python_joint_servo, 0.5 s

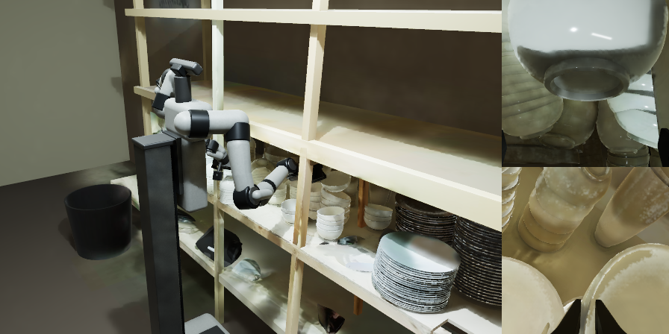R joints 7 27 -15 -123 -11 40 -2, 553 -172 212, 91 6 -41, 27 -83 49, 8. L joints -64 64 -112 -119 -76 35 -54, 344 243 163, 56 30 -78, -50 87 -2, 88. Camera -761 -1414 906, 56 75 -34, 80 -60 0
right.servo_j([0.115, 0.476, -0.266, -2.153, -0.193, 0.699, -0.031])
right.gripper.move(0.008)
left.servo_j([-1.112, 1.115, -1.952, -2.083, -1.319, 0.614, -0.944])
left.gripper.move(0.088)

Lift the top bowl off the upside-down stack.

right.servo_j([0.091, 0.435, -0.241, -2.116, -0.177, 0.734, -0.029])
right.gripper.move(0.000)
left.servo_j([-1.109, 1.108, -1.968, -2.068, -1.349, 0.620, -0.949])
